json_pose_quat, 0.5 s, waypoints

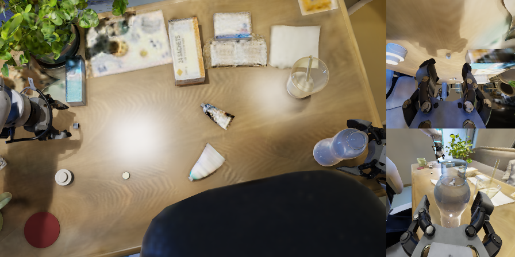R 225 -332 143, 50 87 0, 87 -50 0, 105. L 436 294 56, -7 -34 -94, 98 -21 1, 58. Camera 187 20 1059, 16 -4 -99, -22 -97 0
{"right": {"position": [0.225, -0.332, 0.143], "rotation": [0.357, -0.611, -0.354, -0.612], "gripper": 0.105}, "left": {"position": [0.436, 0.294, 0.056], "rotation": [0.112, 0.765, 0.620, -0.133], "gripper": 0.058}}

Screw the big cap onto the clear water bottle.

{"right": {"position": [0.224, -0.332, 0.142], "rotation": [0.357, -0.611, -0.354, -0.611], "gripper": 0.104}, "left": {"position": [0.432, 0.288, 0.036], "rotation": [0.109, 0.772, 0.611, -0.136], "gripper": 0.038}}
